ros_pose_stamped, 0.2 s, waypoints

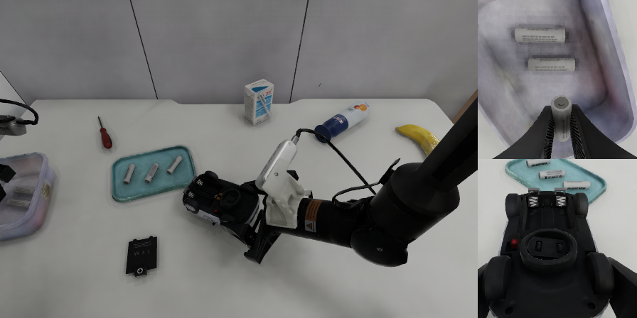R 243 -24 68, 45 75 -49, 87 -48 8, 80. L 267 414 79, 1 0 -100, -12 -99 0, 13. Camera 3 -15 465, 66 -2 -75, -2 -100 1
right_pose: {position: {x: 0.2428, y: -0.0242, z: 0.0678}, orientation: {x: -0.732, y: -0.456, z: -0.452, w: 0.228}}
right_gripper: {position: 0.0797}
left_pose: {position: {x: 0.2671, y: 0.4136, z: 0.0793}, orientation: {x: 0.998, y: -0.058, z: 0.003, w: 0.001}}
left_gripper: {position: 0.0129}

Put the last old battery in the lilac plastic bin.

right_pose: {position: {x: 0.2426, y: -0.0240, z: 0.0678}, orientation: {x: -0.732, y: -0.456, z: -0.452, w: 0.228}}
right_gripper: {position: 0.0385}
left_pose: {position: {x: 0.2675, y: 0.4171, z: 0.0401}, orientation: {x: 0.998, y: -0.067, z: 0.006, w: -0.002}}
left_gripper: {position: 0.0000}
